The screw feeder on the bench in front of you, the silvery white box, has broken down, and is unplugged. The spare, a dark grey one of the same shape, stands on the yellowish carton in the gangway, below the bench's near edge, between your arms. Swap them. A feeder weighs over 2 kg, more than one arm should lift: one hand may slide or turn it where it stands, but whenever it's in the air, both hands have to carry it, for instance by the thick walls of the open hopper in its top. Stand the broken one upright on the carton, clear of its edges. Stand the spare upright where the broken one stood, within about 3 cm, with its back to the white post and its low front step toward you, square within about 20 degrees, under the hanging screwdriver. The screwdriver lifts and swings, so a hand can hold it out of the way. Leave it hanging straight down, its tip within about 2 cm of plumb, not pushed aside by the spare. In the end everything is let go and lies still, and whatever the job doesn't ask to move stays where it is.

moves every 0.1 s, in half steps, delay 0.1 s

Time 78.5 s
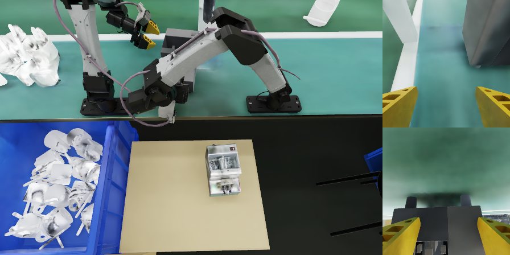C562 R483661379505572570401497510070 L463658440589544489487501401069

R538456648540510490500
R538458656542510490500
R539462644536510490500
R539456636537508488500
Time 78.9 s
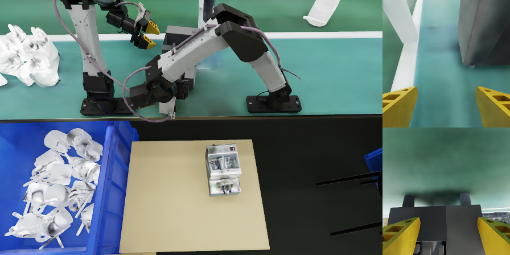C562 R484660385506571570401496512070 L463658440589544489487501401069

R541456636538506490500
R539454630538506492500
R541454638539508488500
R543452642541508488500
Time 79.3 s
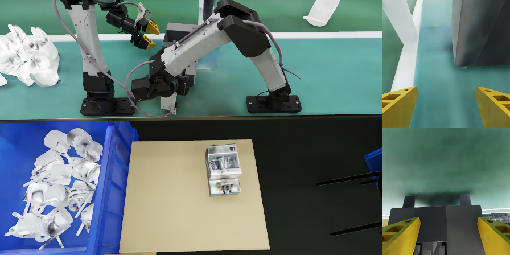C562 R484661389505572569401497510070 L463658440589544489487501401069

R540452626542508490500
R542450624542510490500
R543448630540510492500
R545448640540510492500
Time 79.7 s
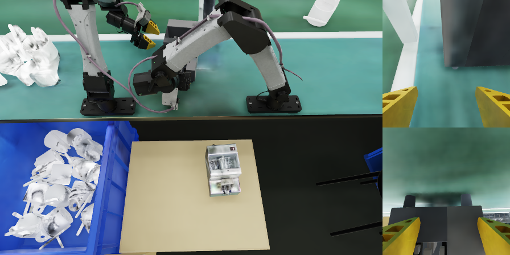C562 R485661392504572569401497510070 L463658440589544489487501401069

R547448636542510490500
R545448644546514492500
R547450632542512490500
R547446640546516490500
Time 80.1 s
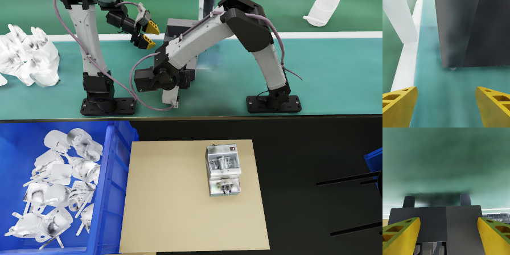C562 R485660393503572569400496508070 L463658440589544489487501401069

R549450630543514488500
R549448634545514488500
R550446650548516492500
R549450636544514490500
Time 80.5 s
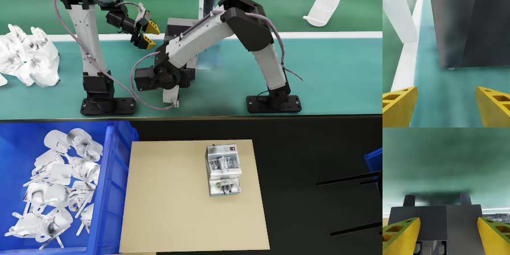C562 R485661394504573568400498508070 L463658440589544489487501401069

R550446658548518494500
R553450633542516492500
R500500500500500500500
R500500500500500500500
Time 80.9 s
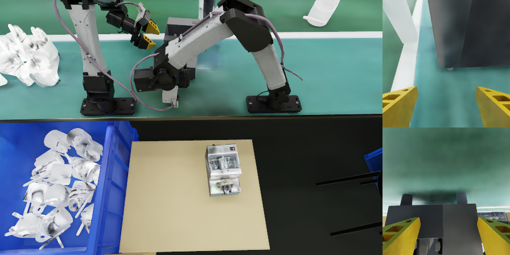C562 R484660396502571570400497507070 L463658440589544489487501401069

R495502488
R496500492
R496500494
R498502496
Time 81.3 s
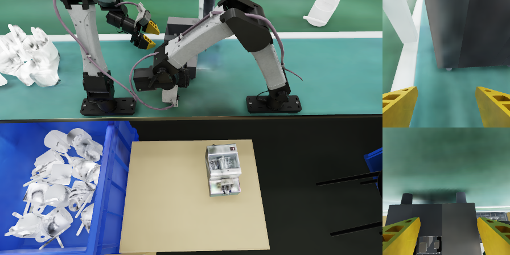C562 R484660394502571571400497506070 L463658440589544489487501401069

hold
hold
R512500501504504500500
R526498507506506498500
R531492522510506497500
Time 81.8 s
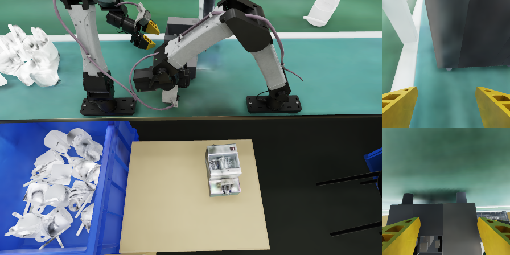C562 R485659395503570571400498507070 L463658440589544489487501401069

R534488534514508495500
R532482546516508497500
R527476557516508499500
R528472571520510499500
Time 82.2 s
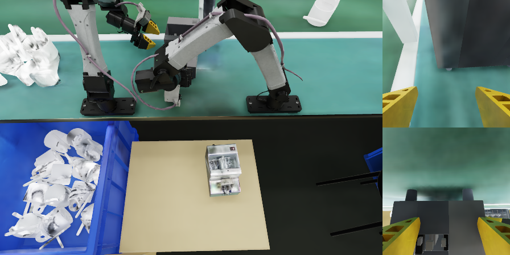C562 R486659396505568574400499507070 L463658440589544489487501401069

R532466586524512499500
R535462602528514499500
R538458616530516496500
R541456630532518496500
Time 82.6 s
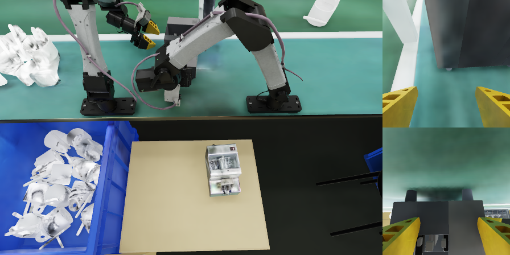C562 R486659396504569572400498507070 L463658440589544489487501401069

R543456640536520494500
R547452630538518492500
R548450620539516488500
R551448636542520490500
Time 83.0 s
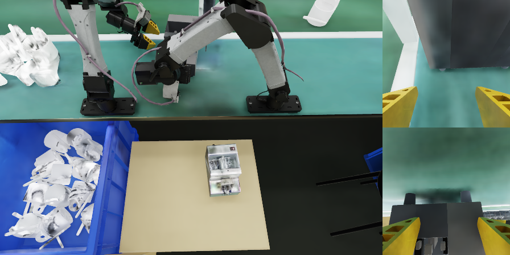C562 R485659399504570571401496509070 L463658440589544489487501401069

R549450634538518490500
R551450630538518490500
R552450624540518490500
R553446633542520492500
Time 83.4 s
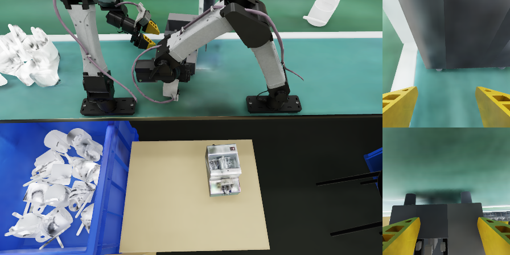C562 R485660401505571571401497510070 L463658440589544489487501401069

R553450633540518490500
R554448625540518490500
R553446645542520494500
R555450631538518490500
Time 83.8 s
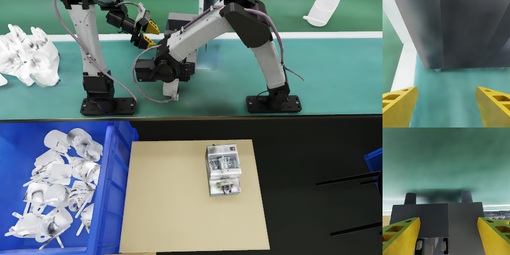C562 R485660403504571570401495510070 L463658440589544489487501401069

R556448623539516488500
R557442633542520490500
R556446625537518488500
R556446623539518488500
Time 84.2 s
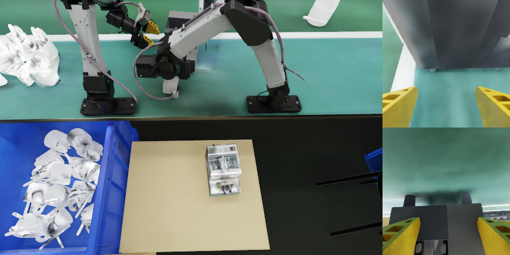C562 R485660406505571570401496511070 L463658440589544489487501401069

R556446619539518488500
R556446619539520488500
R556446619541520488500
R556446617542520490500
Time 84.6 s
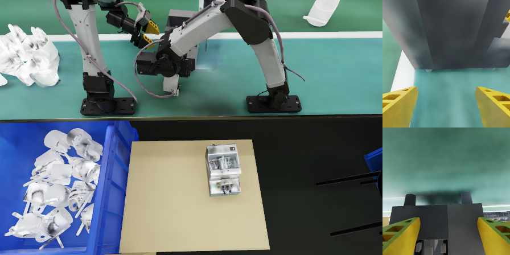C562 R486660407505571570401497511070 L463658440589544489487501401069

R556446613542520490500
R556446611542520490500
R556446607542520490500
R500500500500500500500
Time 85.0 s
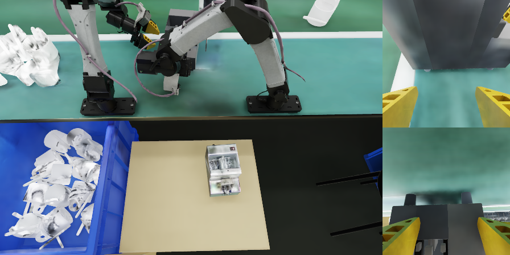C562 R486660408505571570401497511070 L463658440589544489487501401069

hold
R502498504
R500498506
R500498506
R500498506
R500498506
R500498506
R502498506
R502498506
R502498506
R502498504
R502498504
R502498504
R502498504
R502498504
R502498504
R502498504
R502498504
R502498504
R502498504
R502498504
R502498504
R503492488 L512506495
R505484472504500498500 L524512491
R505476450506500496500 L535520482498496500500
R496470430 L548522468492496498500
R486474423500498504500 L546510466488496499500
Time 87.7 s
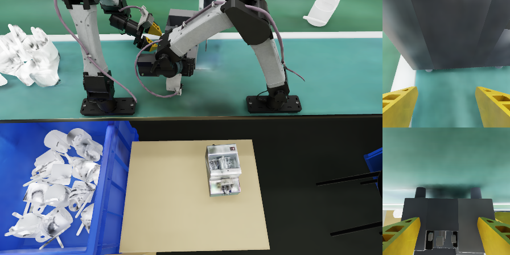C562 R489656405511567573401502512070 L467663440589545491487506401069

R484482421496498506500 L543498470488494499500
R487496443494500506500 L527490481490494499500
R490510458492500504500 L515486483490496497500
R492514468492500502500 L505484490494496496500
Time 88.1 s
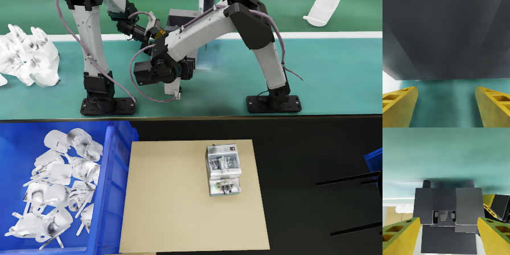C562 R488652399509565575401500513070 L472665437588546491489501401069

R492514468490498501500 L503484490
R490514468490496501500 L503484490
R492514468490494499500 L504484492
R495514472490496499500 L504484496
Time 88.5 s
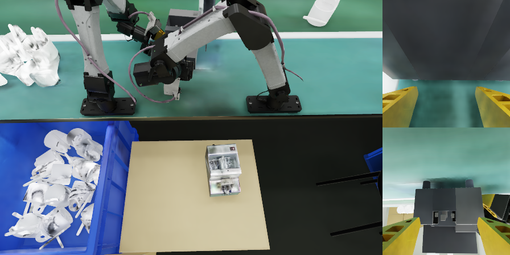C562 R488652398509565575401499513070 L472664436589545491490500401069

R497512482492498498500 L504490496
R499508490494500498500 L504496496
R500504496
hold
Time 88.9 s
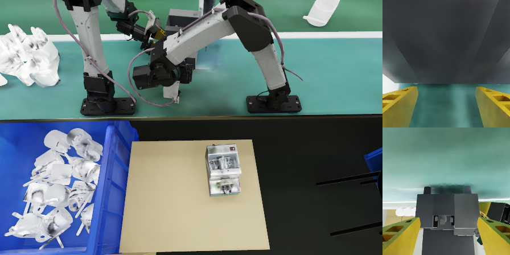C562 R487654396509568573401500512070 L473663436589544491490500401069

hold
hold
hold
L512500497
L526498495
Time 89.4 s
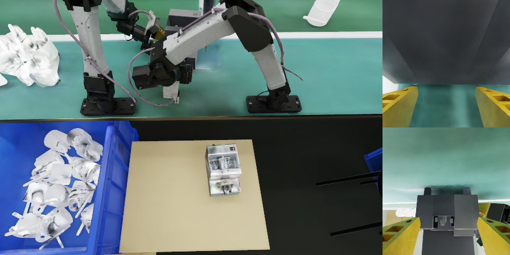C562 R487654396509568573401500512070 L473663436590544492490502401069

L537492488498504496500
L541488484494504494500
L549484479494508490500
L559478473493512486500
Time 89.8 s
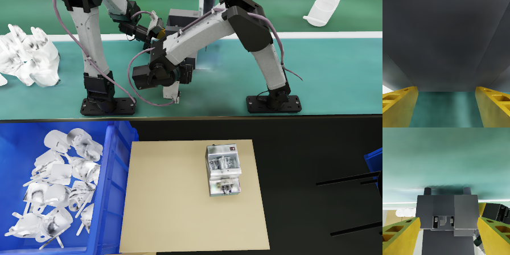C562 R487654396509568573401500512070 L475663436589544494492503400069

L566474469493516484500
L570470462491516482500
L582470460493516482500
L584472456489514485500
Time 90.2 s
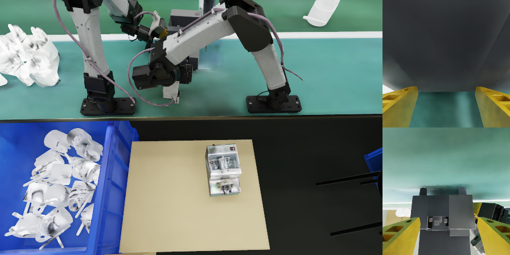C562 R487654396509568573401500512070 L478663435589544493491503400069

L606468459495514482500
L608468452487510487500
L630462463499514482500
L615472442474510491500
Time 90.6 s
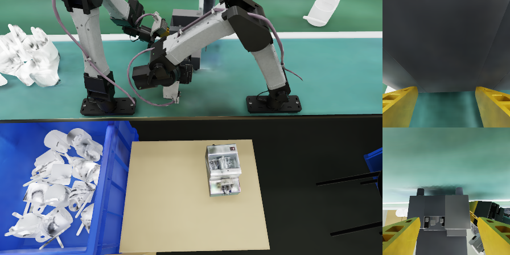C562 R487654396509568573401500512070 L479663435590544497493508401069

L638468451485512487500
L623480434464508494500
L615484442470510494500
L591494437460506500500
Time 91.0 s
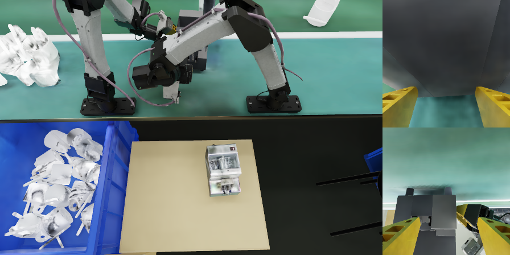C562 R487654396509568573401500512070 L486660437592540500492518402069

L500500500500500500500
L500500500500500500500
L482496509512504497500
L493496510512502497500
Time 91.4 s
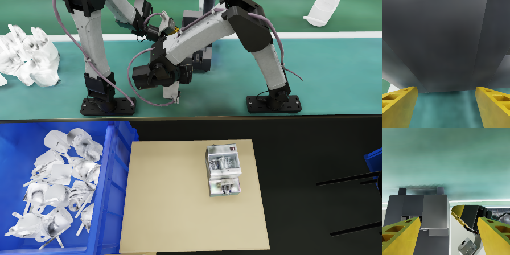C562 R487654396509568573401500512070 L488659435592539499492517402069

L492500508506502500500
L493500510
L493500510
L493500512
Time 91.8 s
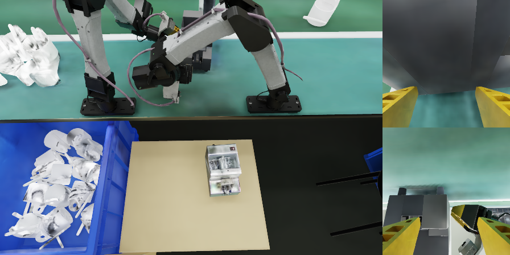C562 R487654396509568573401500512070 L488659435592538498490518402069

L493500512
L495500512
L497498510
L499498510
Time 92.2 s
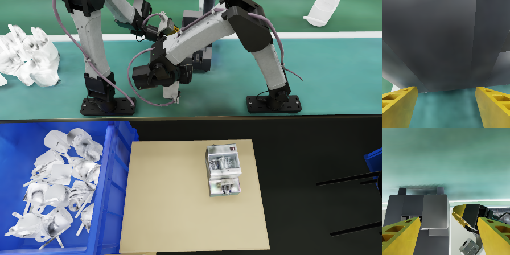C562 R487654396509568573401500512070 L487659435592539498491519402069

L500498508
L500500506
L486508505498496502500
L472514507494492502500
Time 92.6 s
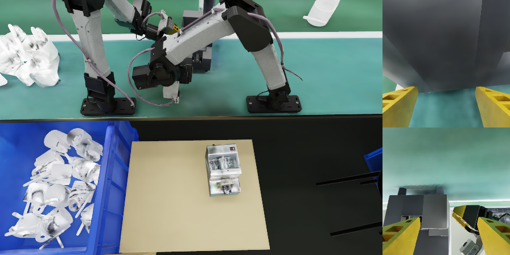C562 R487654396509568573401500512070 L487659436592539499491520402069

L470524502482490509500
L477530489473492511500
L501528486477500511500
L519524489484504509500
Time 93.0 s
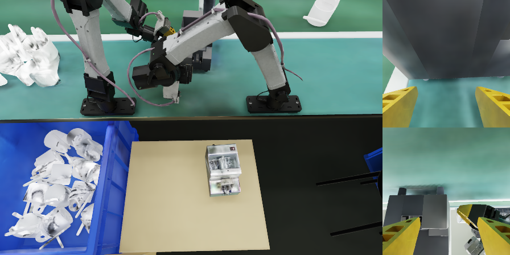C562 R487654396509568573401500512070 L483661436591542498494508400069

L520520491490504506500
L515518489492502504500
L508518492492502504500
L506516494492500504500
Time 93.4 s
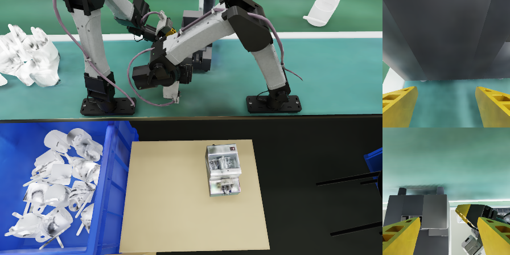C562 R487654396509568573401500512070 L484661436590543496493506400069

L506516494494500504500
L506516492494500504500
L504514494
L502510496
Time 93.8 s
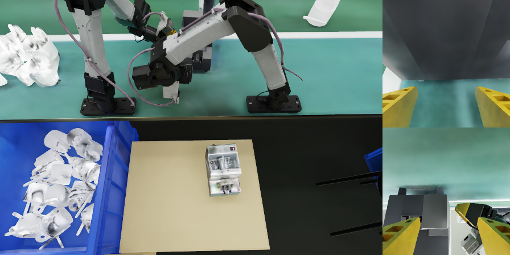C562 R487654396509568573401500512070 L485663435590544495493504400069

L502504498
hold
hold
hold
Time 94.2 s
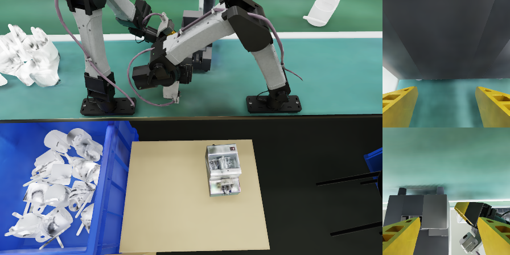C562 R487654396509568573401500512070 L485663435589545495493503400069

L512500495498500498500
L526500493
L537502482492500500500
L539504476486500501500
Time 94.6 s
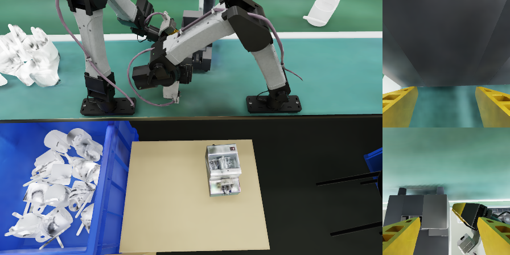C562 R487654396509568573401500512070 L489662435590543495492507401069

L537502470486502499500
L544496462490508495500
L542494462492512494500
L548490458494514494500
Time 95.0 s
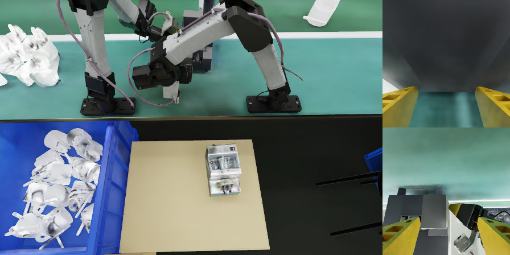C562 R487654396509568573401500512070 L490663436590543498496503400069

L550486455496518492500
L550482453495520490500
L546480454495520490500
L548478452495518490500
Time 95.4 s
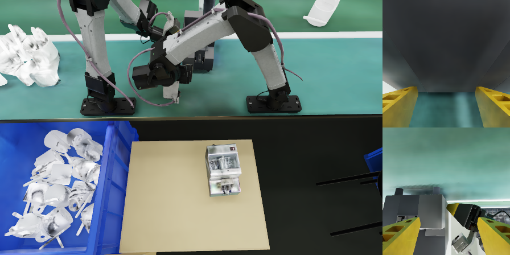C562 R487654396509568573401500512070 L491663436590544498496503400069

L552476449497516488500
L553476447497514488500
L549478447495514490500
L544478450494516492500
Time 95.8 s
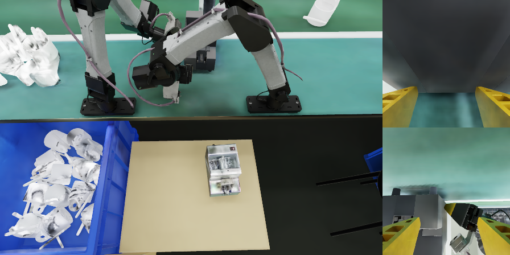C562 R487654396509568573401500512070 L493662435591542500498504400069

L538476450494518492500
L536476452496518492500
L500500500500500500500
hold
L500498496
L500498496
L500498496
L500498496
L500498496
L500498496
L500498496
L500498496
L500498496
L500498496
L500498496
L500498496
L500498496
hold
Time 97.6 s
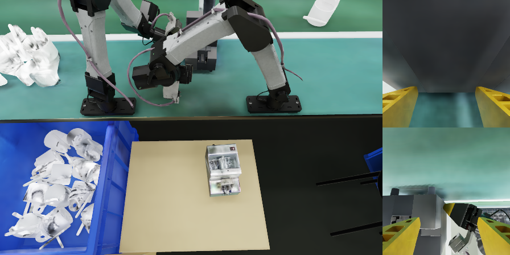C562 R487654396509568573401500512070 L493663435591542500498503400069

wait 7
L480488497
L462478496498500502500
L438460497
L418448506508500500500
